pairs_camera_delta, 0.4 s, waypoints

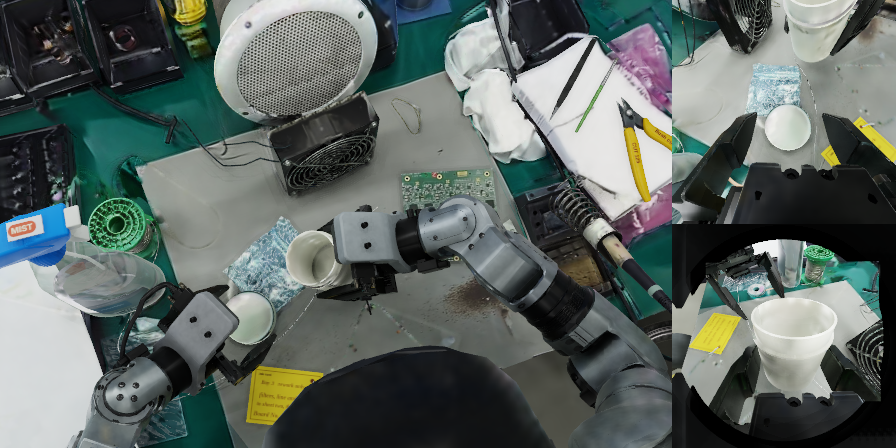R -15 46 663, -83 26 49, -12 -95 29, 59. L -103 105 671, 56 -37 74, 70 68 -19, 73. Camera 714, 0 -26 -96

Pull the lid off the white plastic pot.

R: position x=+1 y=-1 z=+0 rotation rx=+1.2 ry=+5.1 rz=-1.1 grip=-41 | L: position x=-1 y=-3 z=-7 rotation rx=+0.0 ry=-0.1 rz=-0.8 grip=+1
